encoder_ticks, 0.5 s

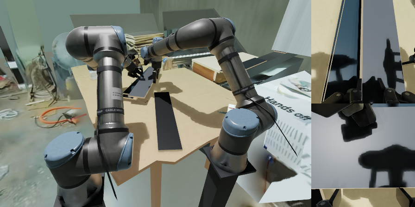R joints -69 -133 -69 -66 92 -44, 758 -147 57, 2 5 -100, 91 -42 0, 88. L joints -94 -137 -73 -39 56 6, 801 -38 84, 25 -59 -77, -36 -80 49, 29. Camera -401 111 584, 83 -18 -53, -22 -98 0
1264,531,1263,1302,3097,1542,88,980,485,1220,1600,2681,2115,29

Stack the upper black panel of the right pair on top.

1261,475,1369,1256,3102,1555,87,984,432,1327,1530,2664,2144,28
